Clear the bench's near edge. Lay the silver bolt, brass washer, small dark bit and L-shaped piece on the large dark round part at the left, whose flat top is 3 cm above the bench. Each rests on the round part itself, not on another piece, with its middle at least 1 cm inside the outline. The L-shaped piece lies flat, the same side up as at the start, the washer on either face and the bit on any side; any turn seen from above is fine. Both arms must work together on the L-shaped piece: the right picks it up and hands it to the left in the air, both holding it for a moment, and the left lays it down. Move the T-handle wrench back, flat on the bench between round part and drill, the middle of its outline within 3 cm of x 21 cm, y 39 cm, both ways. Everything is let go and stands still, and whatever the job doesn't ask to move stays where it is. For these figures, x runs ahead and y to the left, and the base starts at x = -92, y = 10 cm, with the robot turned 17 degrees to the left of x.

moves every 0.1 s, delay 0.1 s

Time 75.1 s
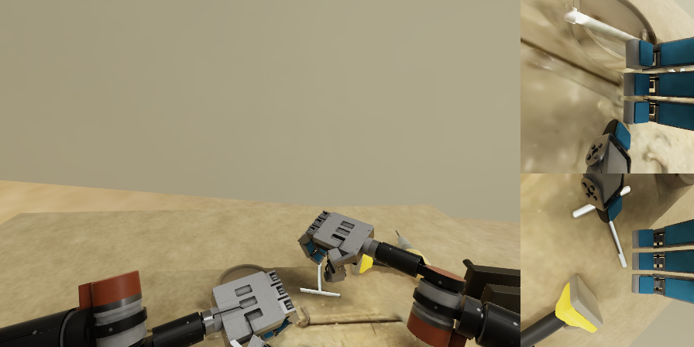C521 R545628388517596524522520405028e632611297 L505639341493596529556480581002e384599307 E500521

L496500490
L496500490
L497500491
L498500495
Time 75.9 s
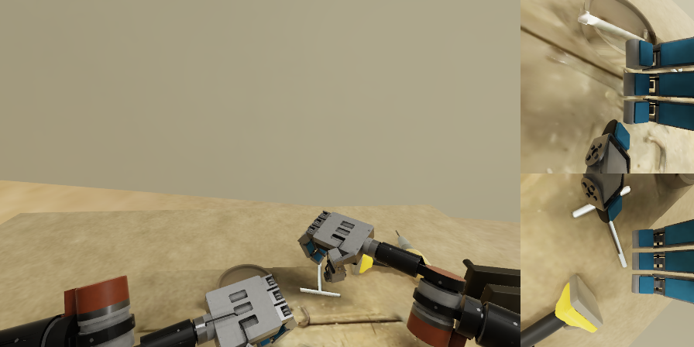C521 R545628388517596524522520405028e632611297 L503635336493596528556481581009e382600307 E500521

L498486490500500500514
L500496498
hold
hold
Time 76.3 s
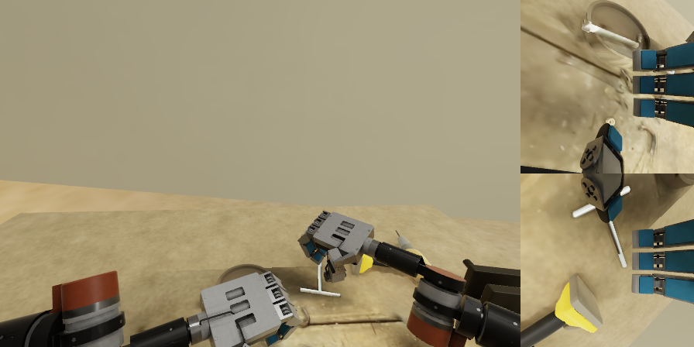C521 R545628388517596524523520405028e632611297 L502631332493596528556481580028e381598307 E500521

L501501501498498500500e502502499
L503504502492493499500e508511497
L504507502486488497500e514519494
L503510500483485497500e517523491
L502510499484487498500e516521491
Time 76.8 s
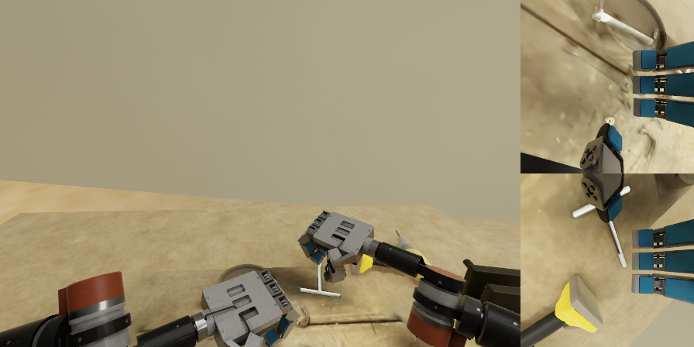C521 R545628388517596524523520405028e632611297 L502633333492599512544492589028e385602306 E500521

L502507498488492498500e511514494
L501503499495496499500e505505497
hold
hold
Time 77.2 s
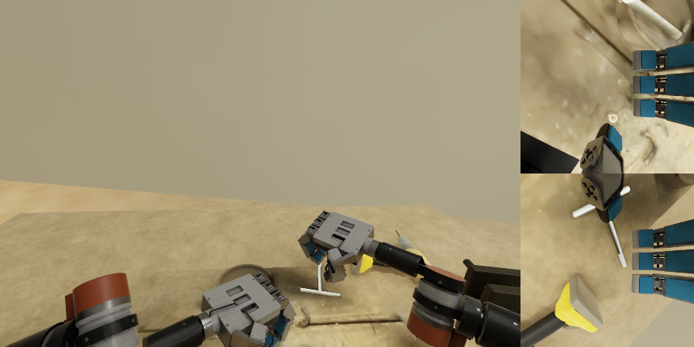C521 R545628388517596524523520405028e632611297 L503636333493600498534504594028e389608304 E500521

hold
hold
L500502499500500500492
L500504499500501500492
L500504500
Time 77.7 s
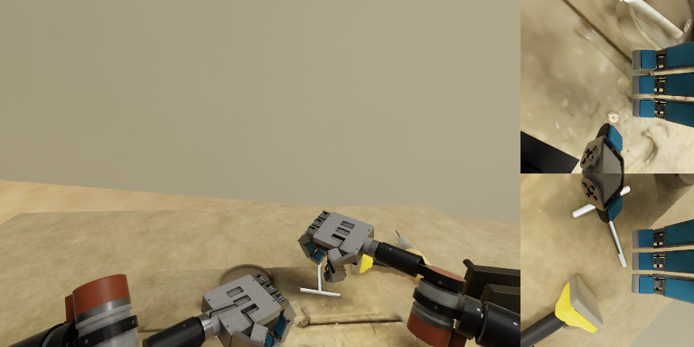C521 R545628388517596524523520405028e632611297 L503636333493600498535504594022e389608303 E500521

L499504500
L499504500
L499504500
L500503500
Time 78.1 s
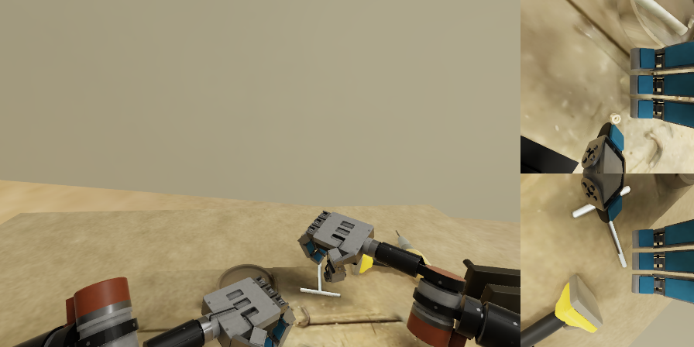C521 R545628388517596524523520405028e632611297 L503638333493600498535504594019e388609303 E500521

L500503500
L500502500
L500502500
L499502500
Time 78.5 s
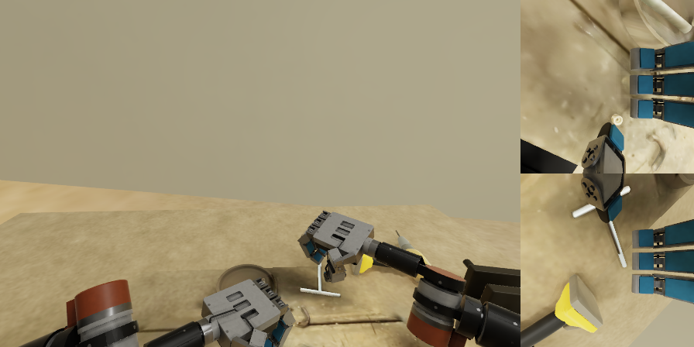C521 R545628388517596524523520405028e632611297 L503639333493600498535504594019e388609303 E500521

L499503500
L500503500
hold
L500501500500500500494
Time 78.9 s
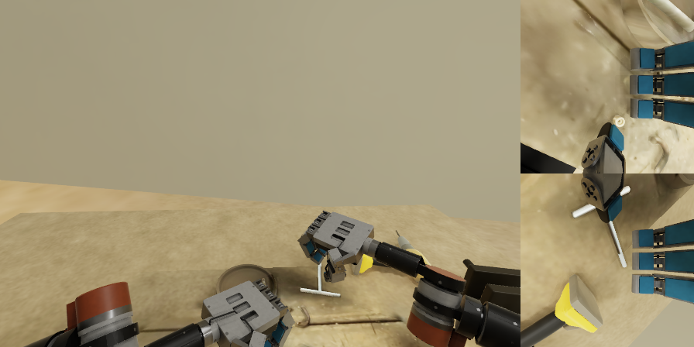C521 R545628388517596524523520405028e632611297 L503640333493600498535504594019e388610302 E500521

L500502500500500500494
L500502500
L500502499
L500502499
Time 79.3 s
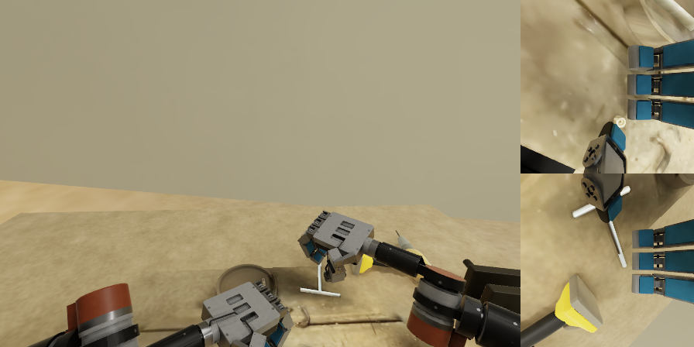C521 R545628388517596524523520405029e632611297 L503641333493600498535504594013e388611302 E500521

hold
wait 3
L500501500
L500501501
hold
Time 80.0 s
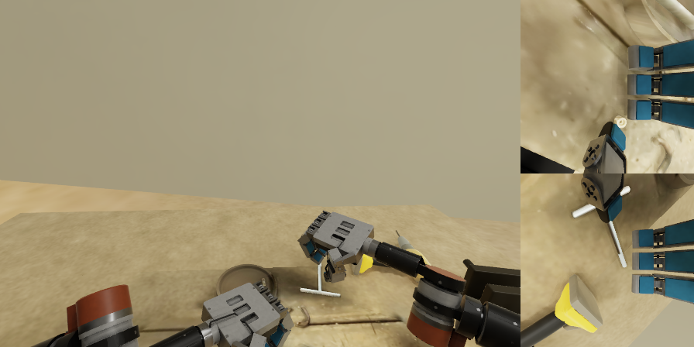C521 R545628388517596524523520405029e632611297 L503641333493600499535504594013e388611302 E500521

hold
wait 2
L499501500500500500495
L499502500500500500495
L500502500
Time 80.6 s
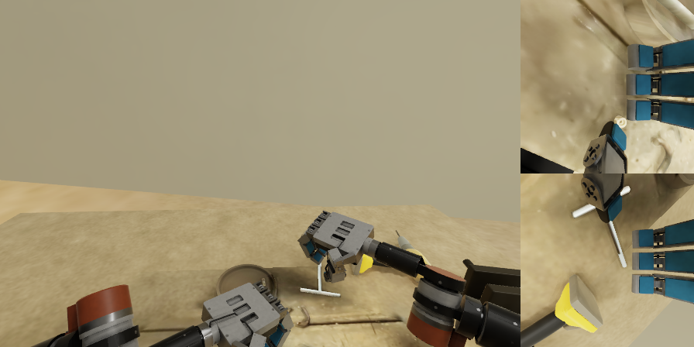C521 R545628388517596524523520405029e632611297 L503642333494600498535504594008e388611302 E500521

hold
L500477500
L499453500
L500466501
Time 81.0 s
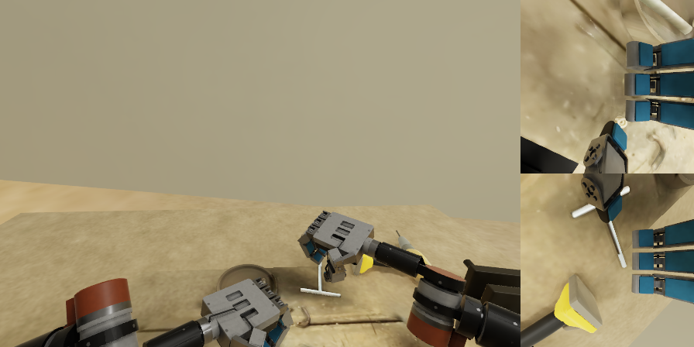C521 R545628388517596524523520405029e632611297 L503636333493600498535505594007e388608303 E500521

L501490501
hold
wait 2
L500499506500499500500e502499500
L503496521501496500500e507497501
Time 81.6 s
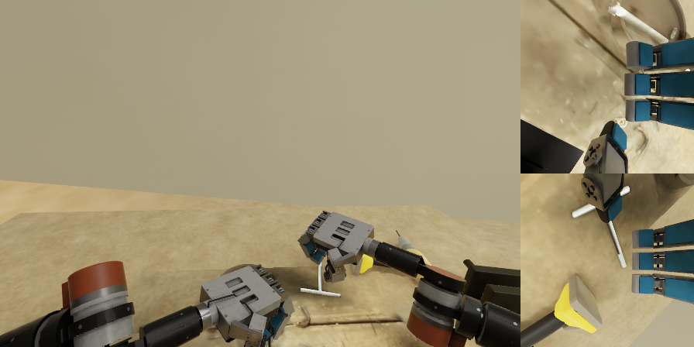C521 R545628388517596524523520405029e632611297 L503630333493600498535504594007e389603306 E500521

L505492539502492499500e513495501
L505490553502488498500e517494501
L502490562501486498500e521493501
L499493564501486498500e522492501
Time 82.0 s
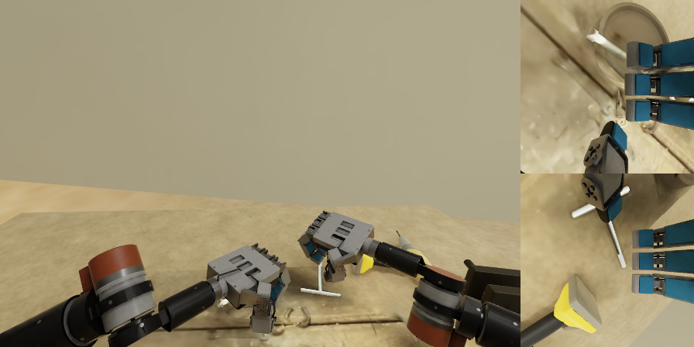C521 R545628388517596524523520405029e632611297 L504627352495600500521501598007e395601306 E500521

L495497560500487499500e523491500
L492502553499488501500e523490499
L491506544498489501500e522490499
L492508533498491501500e518491498
